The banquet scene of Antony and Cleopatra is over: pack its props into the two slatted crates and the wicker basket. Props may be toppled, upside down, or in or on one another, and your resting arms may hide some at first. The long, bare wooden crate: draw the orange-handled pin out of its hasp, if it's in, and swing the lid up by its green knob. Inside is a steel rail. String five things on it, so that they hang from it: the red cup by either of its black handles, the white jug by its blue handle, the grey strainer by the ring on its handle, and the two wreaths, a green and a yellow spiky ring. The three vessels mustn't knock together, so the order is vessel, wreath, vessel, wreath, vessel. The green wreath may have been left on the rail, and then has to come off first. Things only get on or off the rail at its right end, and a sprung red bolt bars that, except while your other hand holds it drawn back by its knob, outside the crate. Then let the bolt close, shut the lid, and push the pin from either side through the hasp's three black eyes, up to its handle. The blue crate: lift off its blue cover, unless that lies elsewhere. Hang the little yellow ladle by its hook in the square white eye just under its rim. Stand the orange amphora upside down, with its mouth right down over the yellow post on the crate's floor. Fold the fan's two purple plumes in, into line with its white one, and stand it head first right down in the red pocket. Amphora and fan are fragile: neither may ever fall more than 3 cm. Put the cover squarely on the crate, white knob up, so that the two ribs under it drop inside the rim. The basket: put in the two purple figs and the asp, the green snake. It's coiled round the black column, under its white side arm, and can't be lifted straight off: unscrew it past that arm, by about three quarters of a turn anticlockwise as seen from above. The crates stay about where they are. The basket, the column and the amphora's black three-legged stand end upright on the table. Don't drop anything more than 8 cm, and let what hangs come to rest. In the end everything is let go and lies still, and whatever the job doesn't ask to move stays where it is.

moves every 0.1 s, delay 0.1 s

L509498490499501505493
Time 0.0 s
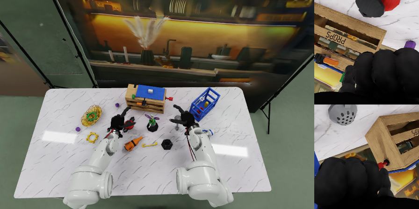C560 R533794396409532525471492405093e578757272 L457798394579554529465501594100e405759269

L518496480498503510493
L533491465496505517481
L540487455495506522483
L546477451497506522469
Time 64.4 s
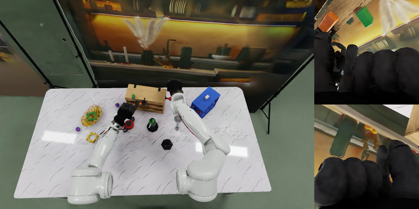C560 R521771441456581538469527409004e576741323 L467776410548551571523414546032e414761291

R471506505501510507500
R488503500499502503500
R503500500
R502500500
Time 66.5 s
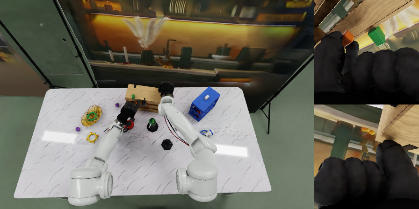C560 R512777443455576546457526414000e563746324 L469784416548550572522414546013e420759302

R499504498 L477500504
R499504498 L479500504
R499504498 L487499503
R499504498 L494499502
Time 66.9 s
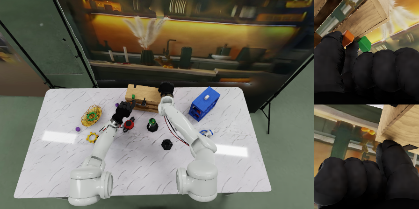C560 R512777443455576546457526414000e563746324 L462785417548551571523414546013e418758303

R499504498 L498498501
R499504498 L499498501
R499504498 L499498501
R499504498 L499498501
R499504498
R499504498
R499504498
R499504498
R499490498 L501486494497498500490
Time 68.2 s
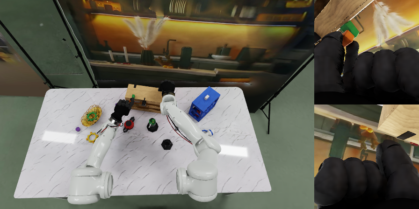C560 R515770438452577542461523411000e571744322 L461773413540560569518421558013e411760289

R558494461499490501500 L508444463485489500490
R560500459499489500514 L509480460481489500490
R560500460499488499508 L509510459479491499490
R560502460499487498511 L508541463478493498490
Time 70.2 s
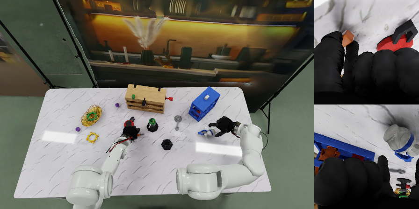C560 R603806378455587478545500410058e606726295 L468818371531595496494507600024e418762261

hold
hold
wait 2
L498487500
L495474501
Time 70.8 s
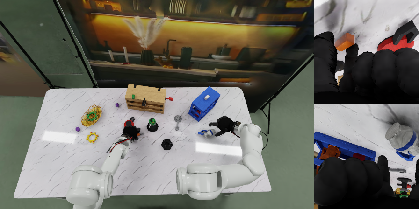C560 R602806378455587478545500411058e606726295 L468818371531595495494507600026e417762261

L493464503
L492464502
Re502495503 L495477502
Re502495503 L497492501
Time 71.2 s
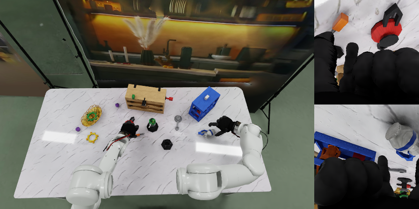C560 R602806379454586479544501410058e606726295 L466805372531595496494507600026e416761260

R501501499
hold
hold
hold
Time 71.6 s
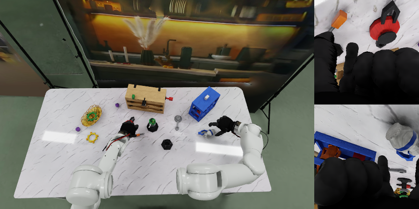C560 R603806378455587478545500411058e607725296 L466805372531595496494507600026e415761260

hold
hold
hold
hold
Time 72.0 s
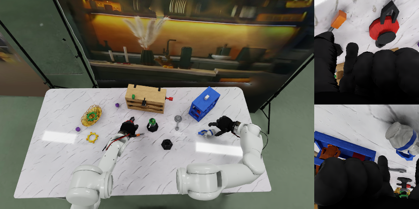C560 R602806378455587478545500411058e607725296 L466805372531595496494507600026e415761260

L499491509505501502500
L498482518511502504500
L497468531518503506500
L496460538523504507500
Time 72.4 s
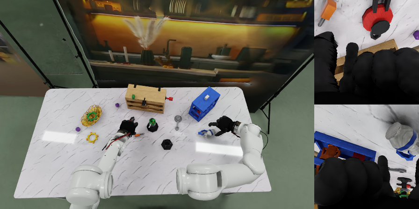C560 R602806378455587478545500411059e607725296 L464799378525596508496492600026e413761263

L494455543525503508510
L492458543524502509510
L492461546525502509513
L492464547525503509509
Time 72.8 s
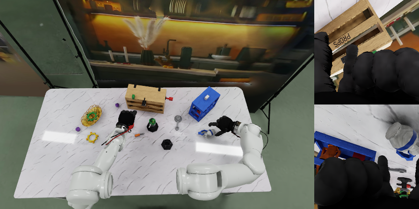C560 R602806378455587478545500411059e607725296 L461781396514589542504457590039e410761271

L494470550523505509509
L496473554523507509506
L496479546518507508500
L496486535513505507500
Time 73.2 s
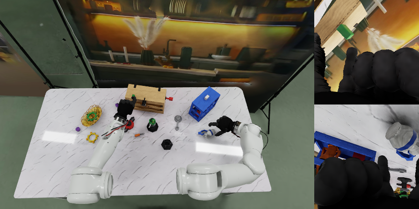C560 R602806378455587478545500411059e607725296 L459770415509574567518433572047e409760283

L498493519507502504500
L500498507
hold
hold
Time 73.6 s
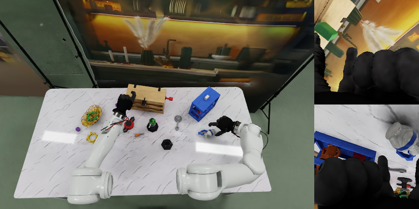C560 R602806378455587478545500411059e607725296 L458768420508570571522429567047e409759290

hold
L503508507
L505516514
L505522516
L504523515
L503511513
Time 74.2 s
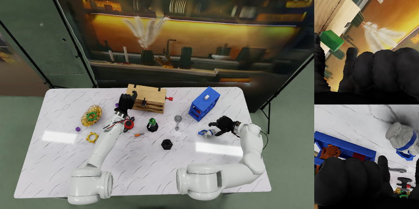C560 R602806378455587478545500411059e607725296 L460775425508570571522429567047e412759294

L503498512
L502484508
L502478504501500499500
L503465508500501499500
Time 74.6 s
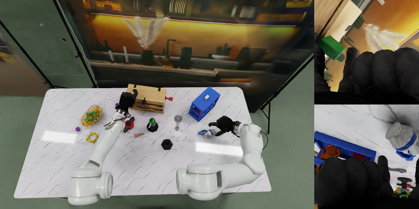C560 R602806378455587478545500411059e607725296 L460773428507570571521429568047e413758298

L503457513497501501500
L504453521494501502500
L505455526492501502500
L506460532491501502500
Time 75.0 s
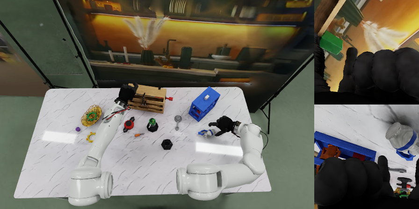C560 R602806378455587478545500411059e607725296 L462759435507578562524438575048e413754306

L507464536489501503500
L507473541487500503500
L508478544487500503500
L508488545488501503500
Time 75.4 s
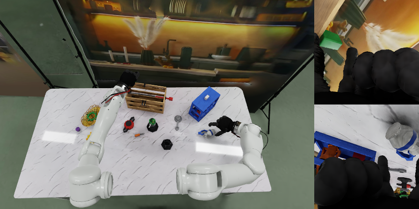C560 R602806378455587478545500411059e607725296 L465749450504589546527454585048e419743324

L508494545490501502500
L506499537493500502500
L505503529494500502500
L503491515496500501500
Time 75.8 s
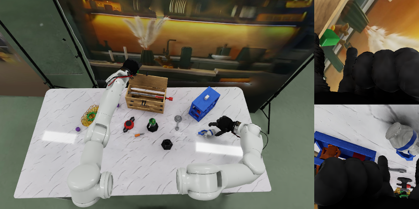C560 R602806378455587478545500411059e607725296 L467749464503593537529464589048e426728337

L500478504
L500468497
L498466493
L498478495
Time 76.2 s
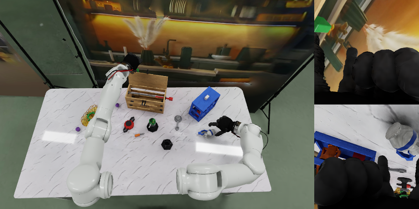C560 R602806378455587478545500411059e607725296 L467739465502594534529467590048e429722341

L499493499
L499502500
L499502500
hold
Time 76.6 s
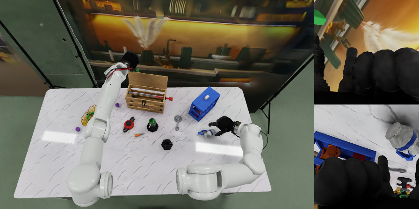C560 R602806378455587478545500411059e606726296 L467737465502594535529466590048e428722341

hold
R495512498
R490524497500500499500
R487528495
R489525495
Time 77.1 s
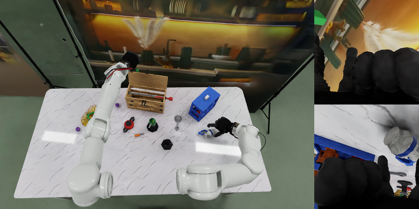C560 R600813378456587478545500411059e605728296 L467737465502594534529466590048e428722341

R494514497
R496505499
R499500500500500500460
R499500500500500500460
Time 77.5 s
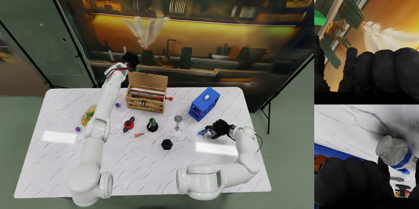C560 R599816377456587478545500411050e604730297 L467737465502594534529466590048e428722341

R499501500500500500462
R499501500500500500462
R500500500500500500462
R500491500
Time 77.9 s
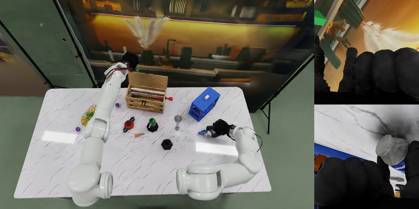C560 R599816377456587478545500410041e604729296 L467737465502594534529466590048e428722341

R500482500
R500477500
R500477499
R499486499
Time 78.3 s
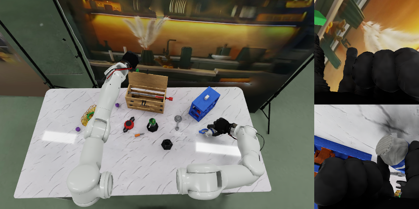C560 R598809377456587478544500410041e607726294 L467737465502594534529466590048e428722341

R500495500
hold
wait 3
R488491502500502504490 L502502486495502496500
R477483504499504509490 L504505472490504492500
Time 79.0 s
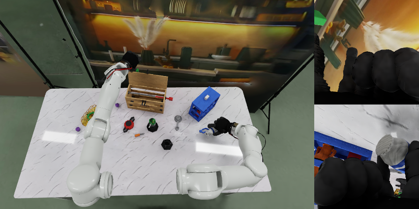C560 R597806378454586479543501410041e608724291 L468737462505595531529469590048e427725339

R464473504499505514490 L505506456486506488500
R456467505499506517490 L507507445483508484500
R451465505498506518490 L513505443482509483494
R450466505498506519490 L518504446481509483494
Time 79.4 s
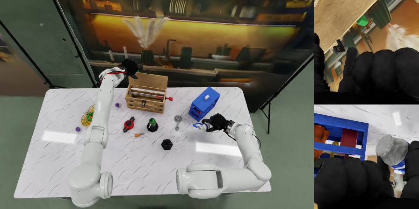C560 R583795380435574482534507406040e610722288 L471740444524597509534483592048e425732335

R449468505498505520490 L528502450481509483493
R448469505498505521490 L532502452481508483495
R446471506499506522490 L531507455480502484495e508519484
R443473506498505523490 L527512457478496485500e508523479
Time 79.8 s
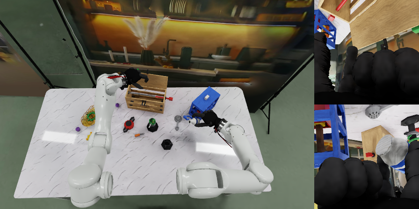C560 R560780384412547489519514403040e609723284 L484741422550583476542501591037e430742328

R440480506498506523490 L523518458477493487500
R438485508498507523490 L522519459477490488500
R436494506497508523490 L517516467481491490500
R435500507497508522490 L514512472486493491500
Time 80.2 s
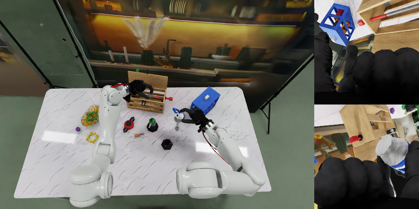C560 R536773387401516499504514401040e603734284 L492748407567563460532523592035e434750319

R435504508497509522490 L507506485492496495500
R436505509497510521490 L503502494498499498500
R448505508497508517490
R459504505498505513490
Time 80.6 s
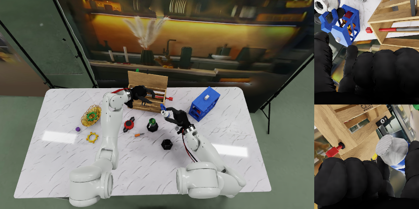C560 R512775390401489512487508401040e589749284 L494750403571557459530528591035e437754314

R480502504499503506490
R492501501
hold
hold
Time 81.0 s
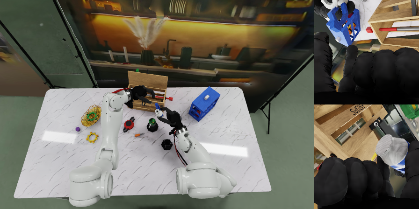C560 R507775391402483514484507401040e583754284 L494750403571557459530528591035e437754313

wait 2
L510507496500499501500
L520514491501498502500
L524515487
L520514488
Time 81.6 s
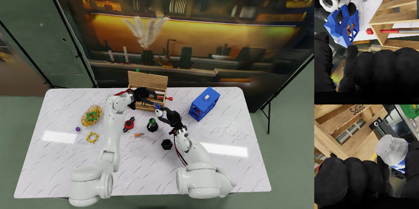C560 R507775391402483514484507401040e583754284 L500754400571559461528527592035e439756311

L511508493
L504503497
L500500500500499500465
L500500500500499500465
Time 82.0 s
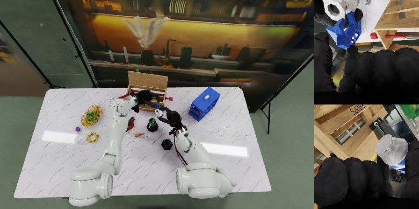C560 R507776391402484514484507401041e583754284 L502756399571559461528527592013e441757308

L500500500500500500490
L501500500500500500490
L501500500500500500490
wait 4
R500500500500500500523
R500500500500500500523
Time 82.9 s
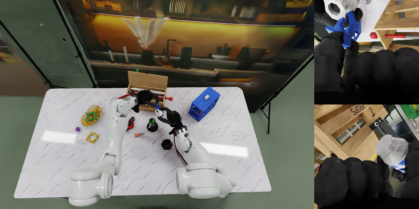C560 R507776391402484514484507401040e583754284 L502756399571559462527527592013e441757308

R500500500500500500519
hold
hold
hold
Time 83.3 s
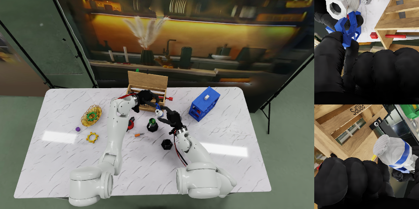C560 R507776391402484514484507401057e584753284 L503756399571559461528527592012e441757308

hold
R511502498
R522504496
R535507505498501493500
R541508514496501485500
R534502526496502479494 L501496510504499503491
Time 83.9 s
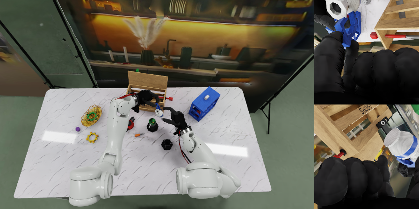C560 R518779393401494515485505401057e589749285 L503756399571559461528527592012e441756309

R523497533495502475494 L503492521508498506491
R515494535495501475494 L509484535515498510491
R515493536496501475500 L511480545519498513491
R513495535495500475495 L513483549521498514491
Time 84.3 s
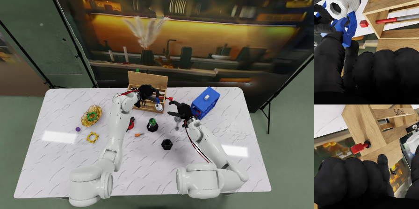C560 R526779406406531516484502401050e595743293 L504751413564574477520513597012e441752315

R513495535495500475500 L514489550521497514491
R514495536496501475494 L512498538516498512491
R514495537495501475500 L510503528512499509491
R510495533495501478500 L505504514506500505491
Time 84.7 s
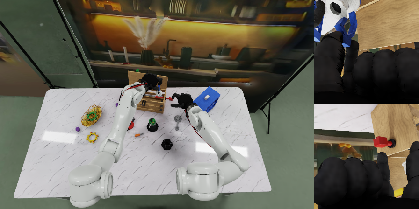C560 R532780420425565512484500401042e594738305 L508749430550586500516491598012e442746323

R508494530497501481500 L503502503
R504497516498500490500
R500498506
hold
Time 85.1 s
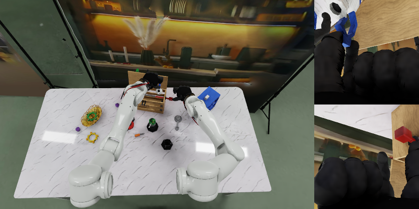C560 R534778428436576511483500401042e591735314 L508750431549587500516491598012e442745325

R499502499
R499502499
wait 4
R494507501500501500500
R488513502
R483518502500501499500
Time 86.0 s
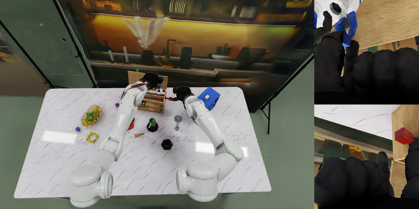C560 R532781428436576511483500402042e589736315 L508749431549587500516490598012e442745325

R483520503
R485517503
R490514502
R497507502
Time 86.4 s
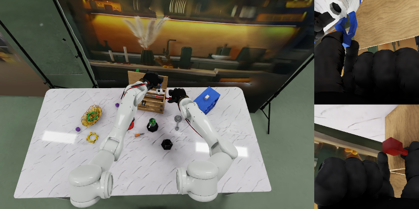C560 R526787429437577511482500402042e585739317 L508749431549587500516490598012e442745325

R499502501
R501500501500501500460
R501499501500501500460
R501499501500500500486
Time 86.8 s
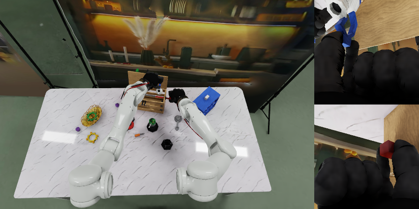C560 R525788429437577511482500402016e584739317 L508749431549587500516490598012e442745325

R501499501501500500486
R501500500500500500486
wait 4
R510499499
R519499497
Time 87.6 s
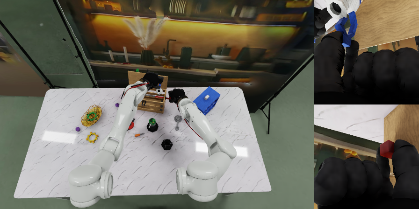C560 R527788429437577511482499402016e585739316 L508749431549587500516490598012e442744325

R526500495 L498507501496501498491
R528500495 L497515501491502497491
R527500495 L495531502494501498491
R525500495 L497542502
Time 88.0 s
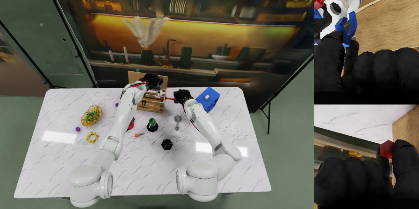C560 R537788427437577511482499402016e590737313 L508754431552585494519496598012e442744325

R514500497 L497553499
R505500499 L497554499
L495547500
L492543500
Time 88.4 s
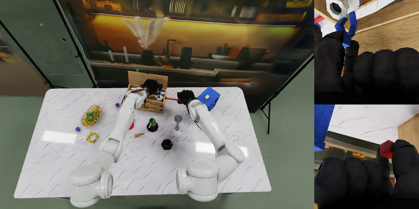C560 R540788426437577511482499402016e592736312 L508773431552585493519496598012e441746323

L486530501
L482520502
L487509503
L493504502
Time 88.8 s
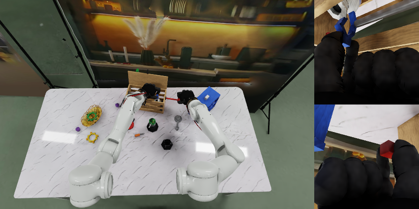C560 R540788426437577511482499402016e592736312 L503782431552585493519497598012e439747323

L498500501
L498499501
L498500501
L498500501
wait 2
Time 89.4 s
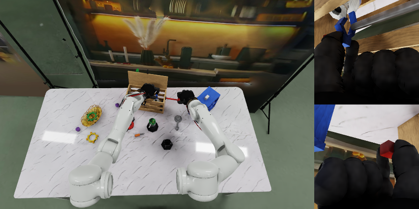C560 R540788426437577511482499402016e592736311 L503782432552585493518497598012e438747323

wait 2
L496499501
L492498502499502500491
L489498503
L487499504
L484501503
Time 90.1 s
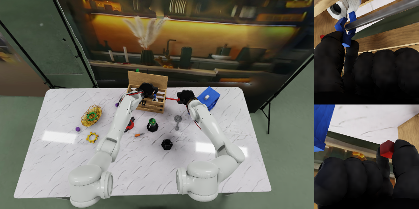C560 R540788426437577511482499402016e592736311 L499782432552585491520498598012e436746324

L482501503
L473500506
L466499507
L461499509
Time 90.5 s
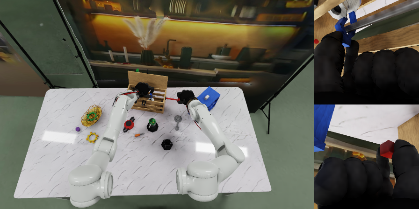C560 R540788426437577511482499402016e592736311 L491782434552585491521498598012e433746324

L461500509
L462500509
L462500508
L462500508
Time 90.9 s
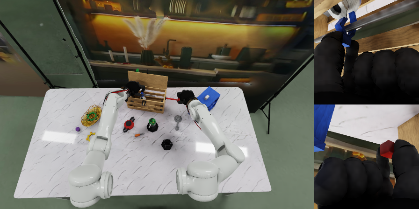C560 R540788426437577511482499402016e592736311 L474782437552585491521498598012e425743326

L462500508
L465500508
L469500507
L483500504
